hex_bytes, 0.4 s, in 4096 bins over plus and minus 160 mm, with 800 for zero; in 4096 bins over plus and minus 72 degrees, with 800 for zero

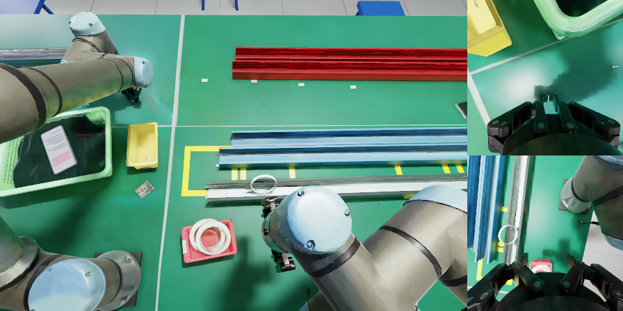R 97 577 32, 0 100 -1, 18 -1 -98, 88. L -376 742 542, 0 100 0, -95 0 31, 25. Camera 755, 2 93 38, 100 -2 0

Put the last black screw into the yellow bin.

8008008008008008000038097FF806800800800FF9
